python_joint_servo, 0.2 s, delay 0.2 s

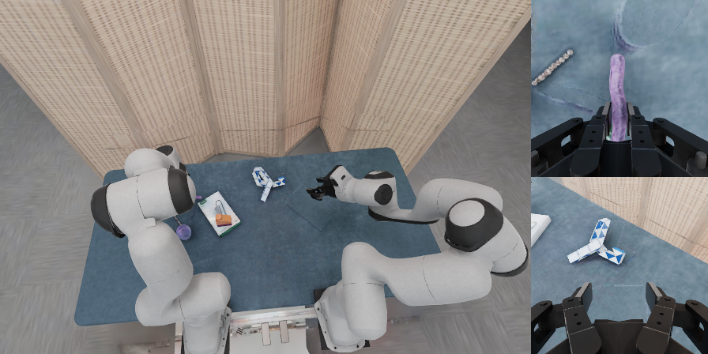R joints -98 41 74 -145 -139 191 19, 439 -201 174, 54 52 -67, 69 -72 0, 60. L joints 9 16 3 -137 -3 152 -119, 483 357 64, -2 -1 -100, 100 -1 -2, 16. Camera -147 21 1190, 53 -2 -85, -6 -100 -1
right.servo_j([-1.706, 0.712, 1.293, -2.526, -2.430, 3.340, 0.329])
right.gripper.move(0.060)
left.servo_j([0.164, 0.285, 0.050, -2.397, -0.057, 2.662, -2.085])
left.gripper.move(0.016)

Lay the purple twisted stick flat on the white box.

left.servo_j([0.122, 0.228, -0.026, -2.492, 0.015, 2.719, -1.864])
left.gripper.move(0.000)
